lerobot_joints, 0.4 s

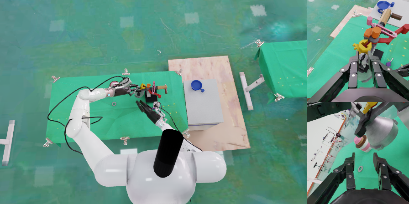R joints 26 -83 -40 63 -6 -17 -28, 454 127 168, 74 63 -23, 27 -59 -76, 39. L joints -82 49 55 -44 63 63 -9, 545 131 253, 38 -68 -63, -87 -50 1, 20. Camera 55 30 1415, 30 -1 -95, -3 -100 0
{"right_j1.pos": 26.4, "right_j2.pos": -82.7, "right_j3.pos": -39.6, "right_j4.pos": 62.5, "right_j5.pos": -6.1, "right_j6.pos": -17.2, "right_j7.pos": -28.1, "right_grip.pos": 41, "left_j1.pos": -81.8, "left_j2.pos": 48.7, "left_j3.pos": 54.9, "left_j4.pos": -44.2, "left_j5.pos": 63.0, "left_j6.pos": 63.4, "left_j7.pos": -9.0, "left_grip.pos": 21}

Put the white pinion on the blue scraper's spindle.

{"right_j1.pos": 26.4, "right_j2.pos": -82.7, "right_j3.pos": -39.6, "right_j4.pos": 62.5, "right_j5.pos": -6.1, "right_j6.pos": -17.2, "right_j7.pos": -28.1, "right_grip.pos": 40, "left_j1.pos": -81.4, "left_j2.pos": 49.2, "left_j3.pos": 54.6, "left_j4.pos": -43.4, "left_j5.pos": 62.8, "left_j6.pos": 63.4, "left_j7.pos": -8.2, "left_grip.pos": 0}
